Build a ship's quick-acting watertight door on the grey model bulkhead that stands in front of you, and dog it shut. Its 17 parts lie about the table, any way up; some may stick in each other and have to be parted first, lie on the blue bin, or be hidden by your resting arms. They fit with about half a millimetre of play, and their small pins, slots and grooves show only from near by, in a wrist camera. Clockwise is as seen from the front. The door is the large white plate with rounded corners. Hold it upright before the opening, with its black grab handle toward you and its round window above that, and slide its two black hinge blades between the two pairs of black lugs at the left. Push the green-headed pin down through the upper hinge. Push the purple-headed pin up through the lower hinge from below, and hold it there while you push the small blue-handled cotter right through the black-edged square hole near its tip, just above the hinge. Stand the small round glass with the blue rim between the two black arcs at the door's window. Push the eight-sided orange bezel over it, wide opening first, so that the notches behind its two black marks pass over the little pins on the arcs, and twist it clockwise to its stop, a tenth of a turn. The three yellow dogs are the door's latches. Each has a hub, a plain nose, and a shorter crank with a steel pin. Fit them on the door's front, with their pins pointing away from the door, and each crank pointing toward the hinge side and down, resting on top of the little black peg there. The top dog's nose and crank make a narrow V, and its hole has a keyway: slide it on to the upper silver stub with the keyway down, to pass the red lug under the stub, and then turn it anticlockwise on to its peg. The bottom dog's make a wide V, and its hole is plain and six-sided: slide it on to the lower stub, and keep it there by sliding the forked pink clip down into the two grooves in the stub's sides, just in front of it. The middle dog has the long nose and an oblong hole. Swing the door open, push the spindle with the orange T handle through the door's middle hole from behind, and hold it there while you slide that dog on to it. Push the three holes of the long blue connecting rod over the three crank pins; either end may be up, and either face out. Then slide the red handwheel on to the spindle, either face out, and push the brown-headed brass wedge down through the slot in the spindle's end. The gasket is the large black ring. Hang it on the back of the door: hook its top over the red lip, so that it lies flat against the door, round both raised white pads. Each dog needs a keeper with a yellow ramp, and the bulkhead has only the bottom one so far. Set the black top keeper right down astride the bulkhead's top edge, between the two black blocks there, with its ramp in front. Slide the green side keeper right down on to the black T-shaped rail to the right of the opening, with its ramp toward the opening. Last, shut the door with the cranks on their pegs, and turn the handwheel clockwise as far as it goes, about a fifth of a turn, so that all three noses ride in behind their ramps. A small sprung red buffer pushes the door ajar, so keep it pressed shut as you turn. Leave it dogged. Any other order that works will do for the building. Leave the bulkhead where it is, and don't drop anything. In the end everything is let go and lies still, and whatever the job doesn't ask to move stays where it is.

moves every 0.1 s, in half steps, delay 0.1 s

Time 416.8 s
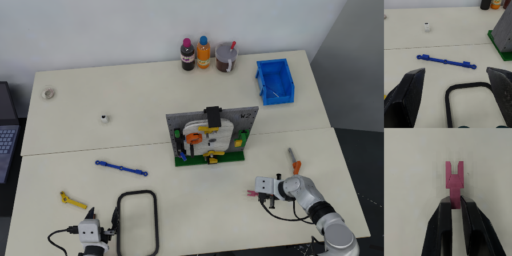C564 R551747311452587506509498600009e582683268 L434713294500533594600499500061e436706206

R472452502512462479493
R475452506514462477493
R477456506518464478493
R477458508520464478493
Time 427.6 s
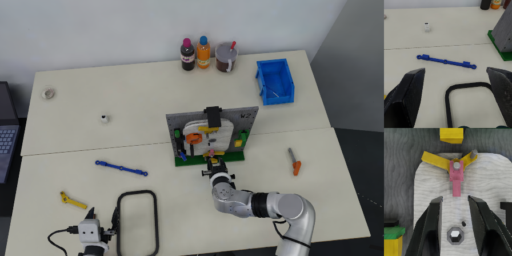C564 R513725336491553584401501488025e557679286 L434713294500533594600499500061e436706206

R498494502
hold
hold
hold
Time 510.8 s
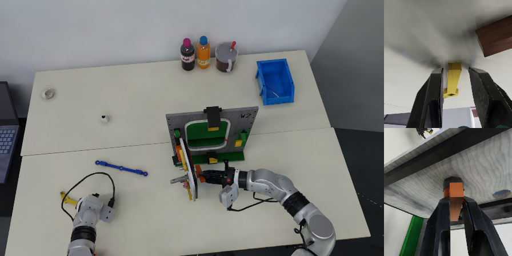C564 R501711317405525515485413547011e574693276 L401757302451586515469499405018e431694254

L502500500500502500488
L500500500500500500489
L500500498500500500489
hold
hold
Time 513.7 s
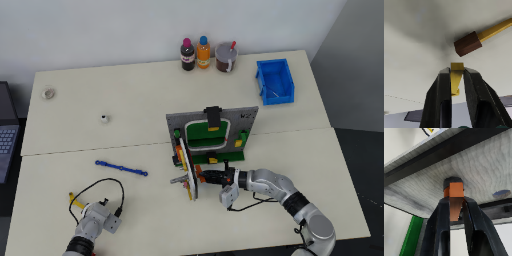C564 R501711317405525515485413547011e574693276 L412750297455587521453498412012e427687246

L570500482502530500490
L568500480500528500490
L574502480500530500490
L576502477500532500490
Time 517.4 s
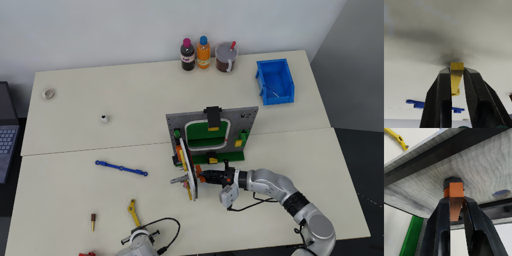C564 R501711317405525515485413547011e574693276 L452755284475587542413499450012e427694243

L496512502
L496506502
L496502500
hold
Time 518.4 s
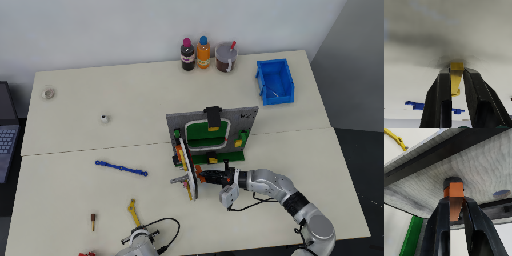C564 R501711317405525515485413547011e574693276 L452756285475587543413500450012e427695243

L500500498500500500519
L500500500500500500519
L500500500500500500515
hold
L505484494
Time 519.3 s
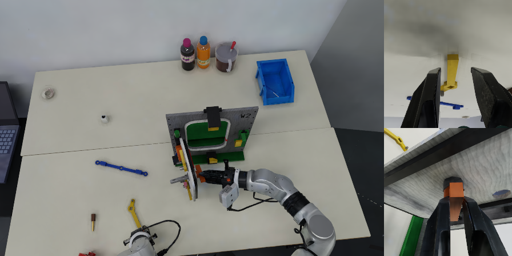C564 R501711317405525515485413547011e574693276 L453751282474587543413498451029e426693242

L510484495
L504494500
hold
hold
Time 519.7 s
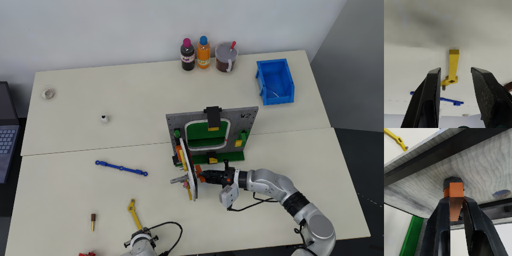C564 R501711317405525515485413547011e574693276 L454749281475587543413499451029e426691242

hold
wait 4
L489498513494502495510
L477494528487504493510
L470494542479504490506
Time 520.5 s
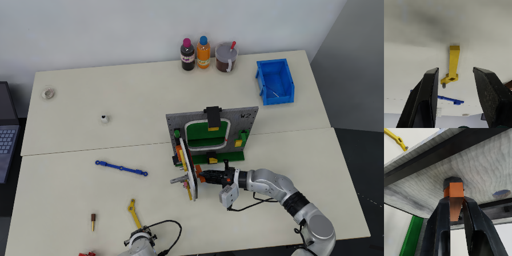C564 R501711317405525515485413547011e574693276 L452748283476587542413500451036e426690242

L474496546477502488500
L481500528481500492500
L482498526485498493500
L485496529487500493500
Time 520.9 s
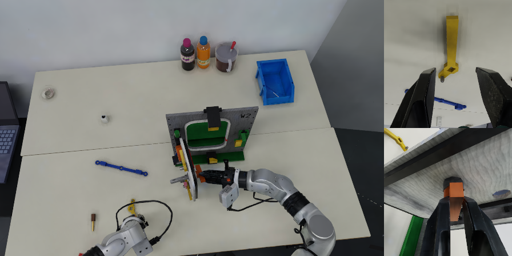C564 R501711317405525515485413547011e574693276 L448747290481593532412498453039e427685245

L483492533489498493500
L488494525491498493500
L488496519492498495500
L492496519494500495500
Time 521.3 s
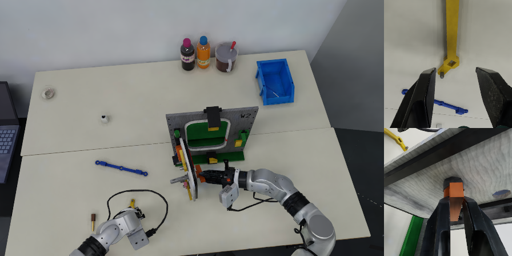C564 R501711317405525515485413547011e574693276 L446746294483595526412498453039e427685247

L492494519496500496500
L492492519496498496500
L492492519496498496500
L492494519496498496500
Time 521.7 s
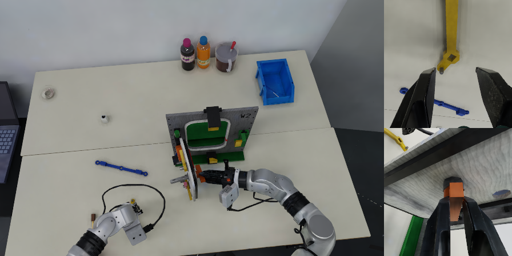C564 R501711317405525515485413547011e574693276 L445745297486596523412498453039e428686249

L495496514
L497496508
L499496506
L501496506
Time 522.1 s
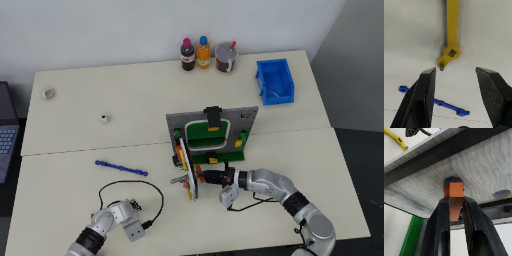C564 R501711317405525515485413547011e574693276 L444745298486597522412498453039e428686251

L499496506
L501496506
L502498504
L500498504
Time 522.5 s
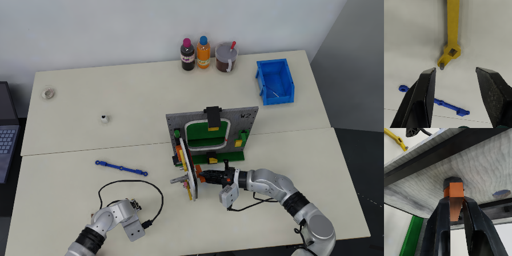C564 R501711317405525515485413547011e574693276 L444745298486597522412498453039e428686251

hold
hold
hold
hold
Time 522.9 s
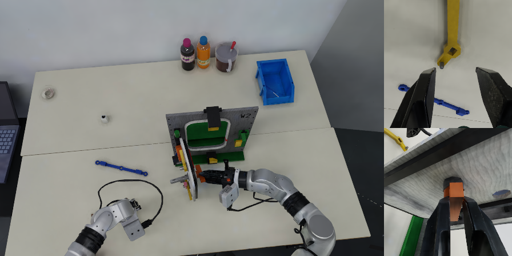C564 R501711317405525515485413547011e574693276 L444745298486597522412499452039e428686251

L500518504
L497534506502500498500
L493536505
L488534505
L492530505502498502500
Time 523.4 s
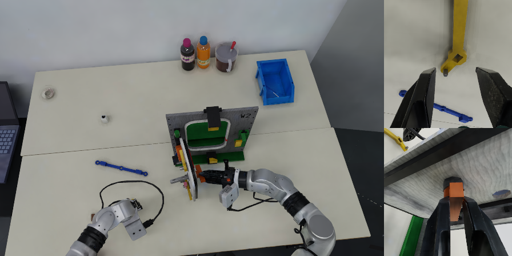C564 R501711317405525515485413547011e574693276 L445749299489597523412501452039e429688252

L490528503
L490524501
L492522501
L492518499500498502500
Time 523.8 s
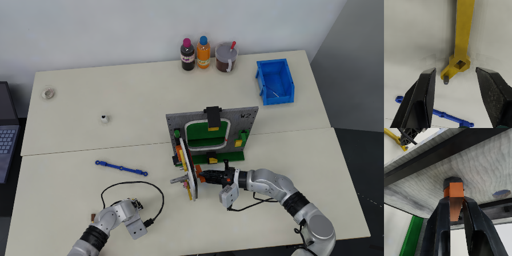C564 R501711317405525515485413547011e574693276 L444753300489597523412502452039e429690253

L492518499
L490520501
L492516499
L492510497
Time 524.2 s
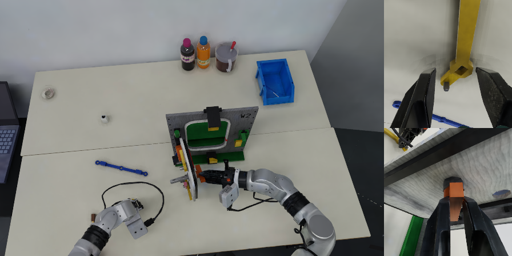C564 R501711317405525515485413547011e574693276 L444755301490597524413503451039e430691253

L492506495
L492506495
L494506497
L492506495
L494504497
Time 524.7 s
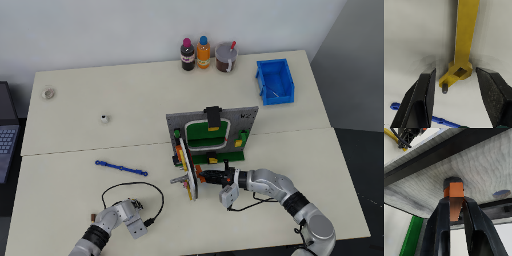C564 R501711317405525515485413547011e574693276 L444756301489597523413502451039e430692253

L496502498
hold
hold
L500500500500500500470
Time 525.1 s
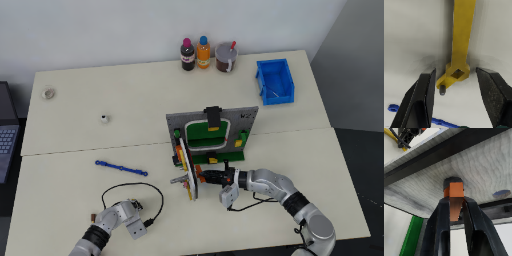C564 R501711317405525515485413547011e574693276 L443757300488597523413501451039e430692253

L500500500500500500470
L500500500500500500483
L500500500500500500488
L500500500500500500488
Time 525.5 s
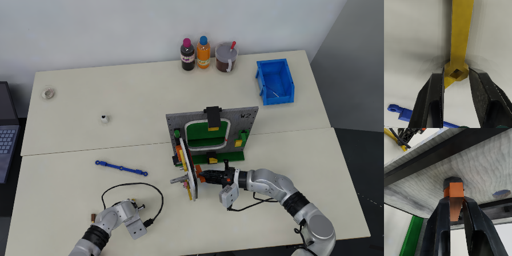C564 R501711317405525515485413547011e574693276 L443757300488597523413501451023e430691253

L500500500500500500488
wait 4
L500484500
L500470500
L504458500
L510454501
L510468501
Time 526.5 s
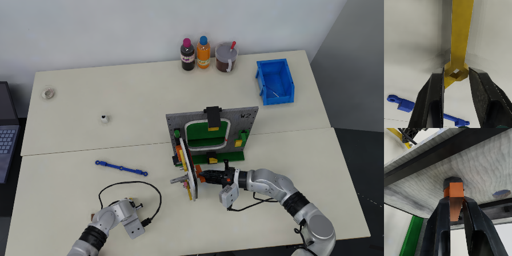C564 R501711317405525515485413547011e574693276 L442752301487596524413500451023e429690252

L510484501
L510494503
L508494503
L508494503
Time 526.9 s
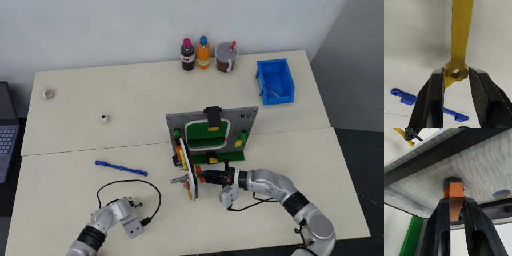C564 R501711317405525515485413547011e574693276 L442750300487596523413500451023e429688252

L508496503
L506496503
L504498502
hold
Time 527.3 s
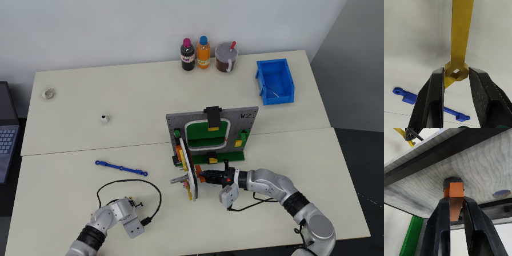C564 R501711317405525515485413547011e574693276 L443749301488596524413501451023e429688252

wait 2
L510492499495494486490
L520486496490490473490
L526478498489484463490
L528474502492482459490
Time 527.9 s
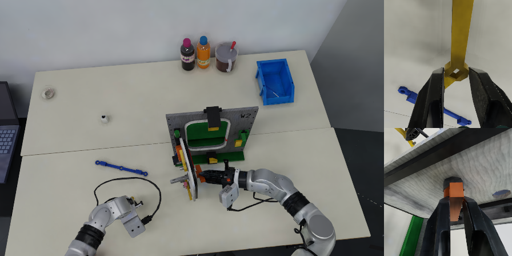C564 R501711317405525515485413547011e574693276 L445747300496598520415508448023e429688252

L530470507492482459490
L531468509492482459490
L533466509492482457490
L533466509494480457490
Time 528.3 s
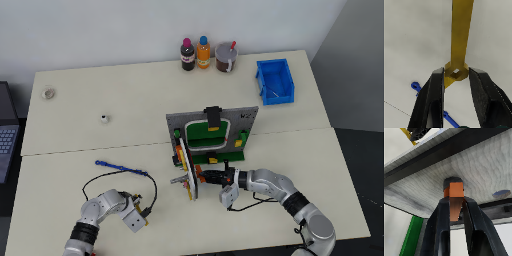C564 R501711317405525515485413547011e574693276 L450743301517597516425523438023e429687253

L533466509494480457490
L533466509494482457490
L531466511492482457490
L531466509492482457490
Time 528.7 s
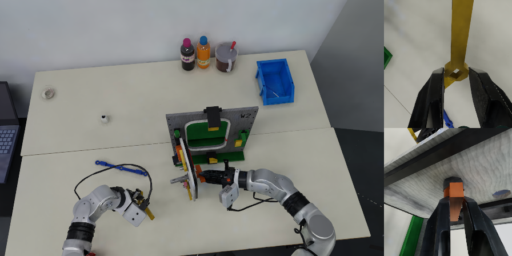C564 R501711317405525515485413547011e574693276 L456736303541590515442539428023e430688254

L531466509492480457490
L531466509492480457490
L529464511492480457490
L529464513492480457490
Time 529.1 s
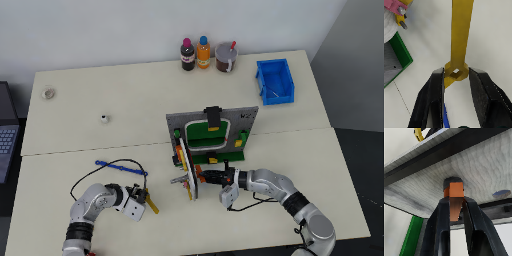C564 R501711317405525515485413547011e574693276 L462730305560578516461547421023e430689254

L529464513494480457490
L529464513492480457490
L531462513494480457490
L531462513494480457490
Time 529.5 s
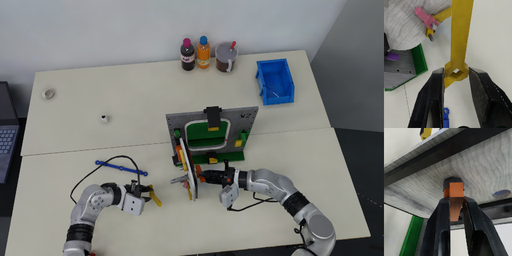C564 R501711317405525515485413547011e574693276 L466726306573565521480550416023e430690253

L531462511492482457490
L529460511492480457490
L527460512492480457490
L527462510494480459490
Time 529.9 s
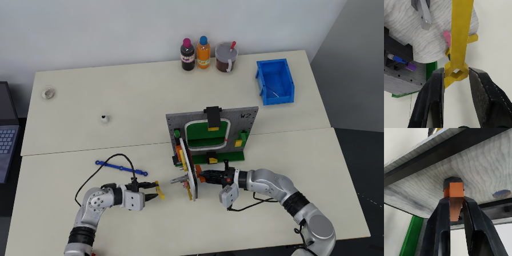C564 R501711317405525515485413547011e574693276 L471720308584546527502548412023e429692252

L527462512494482457490
L529462511494482457490
L517472510494488471490
L510484503497494486490
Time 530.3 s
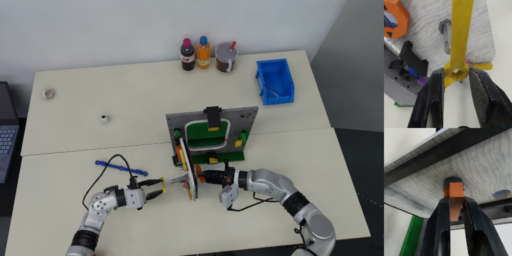C564 R501711317405525515485413547011e574693276 L476714310590527535522542412023e429693250

L500494502
hold
hold
hold
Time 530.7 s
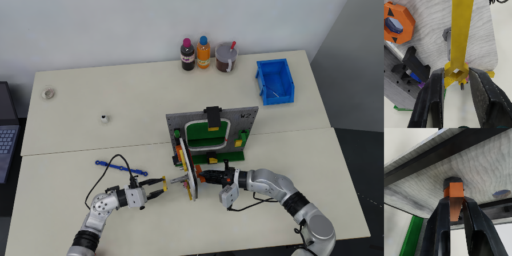C564 R501711317405525515485413547011e574693276 L477713310590524536524541412023e429693250

hold
hold
hold
L506500503
L510500503500498502490
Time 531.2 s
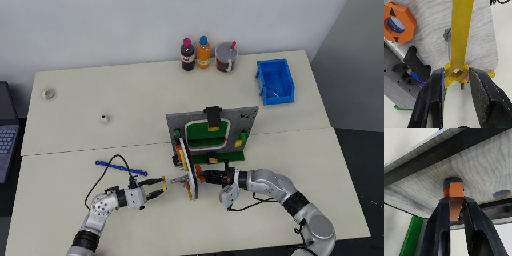C564 R501711317405525515485413547011e574693276 L477712311590523537525540412023e429693250

L514500503
L518502504
L512504503
L508504501
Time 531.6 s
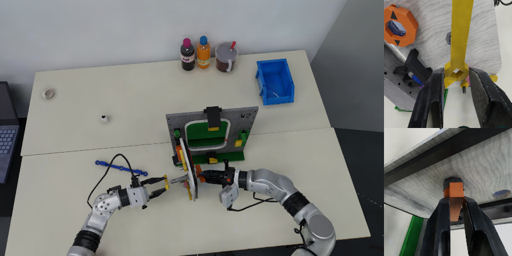C564 R501711317405525515485413547011e574693276 L479712311590523538527540412023e429693250

L504504498
L504504498
L502504498
L502504498
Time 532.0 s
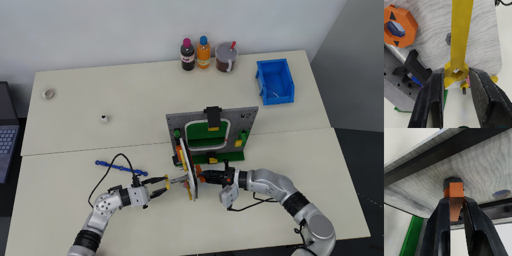C564 R501711317405525515485413547011e574693276 L479712311590523538527540412023e429693250

hold
hold
hold
hold
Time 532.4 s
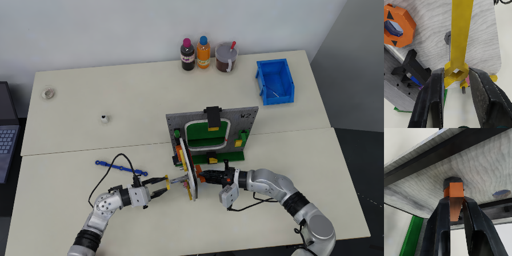C564 R501711317405525515485413547011e574693276 L479712311589524537526540412023e429693250

L506500501
L510500503
L512500503
L512500503
L508500503
L504500500
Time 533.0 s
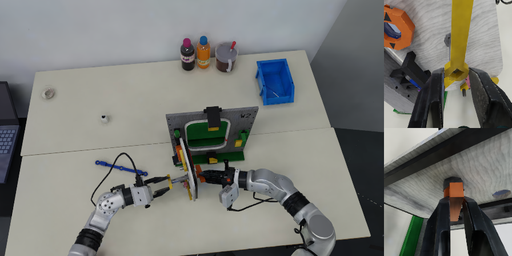C564 R501711317405525515485413547011e574693276 L481712312589525538526540412023e429693251

hold
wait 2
L508500501
L514500503
L514500503
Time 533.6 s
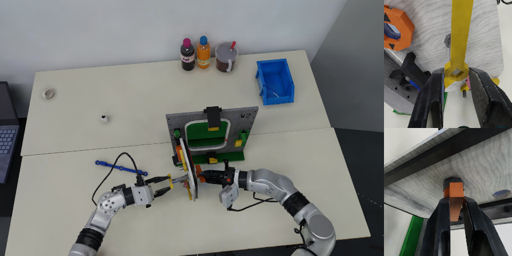C564 R501711317405525515485413547011e574693276 L482712312589524538526541412023e429693251

L514500503
L516500503
L516500503
L508500503
